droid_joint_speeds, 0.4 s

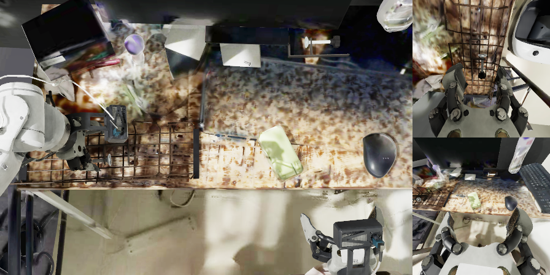R joints -129 -68 93 -135 -73 4 14, 345 -234 198, 94 16 -30, 16 -99 -2, 120. L joints 46 -51 -47 -79 47 -56 -65, 452 245 84, 7 -27 -96, -98 -19 -2, 67. Camera 187 -12 1055, 30 2 -95, 7 -100 0

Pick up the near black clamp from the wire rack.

[0.00, 0.00, 0.00, 0.00, 0.00, 0.00, 0.00, 0.00, -0.26, 0.06, 0.38, 0.12, -0.08, 0.04, 0.17, 0.45]
